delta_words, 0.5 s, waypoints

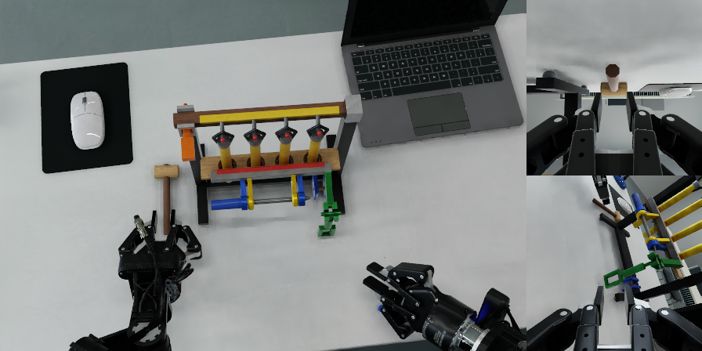R 175 1109 225, -72 36 60, 14 -76 63, 26. L -171 1176 338, -3 50 87, -100 -1 -4, 29. Camera 1212, 0 94 33, 100 0 0

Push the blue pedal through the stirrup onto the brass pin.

R right 51 near 18 tipaway 20 ccw 41 tipright 37 open 1 L right 0 open 1
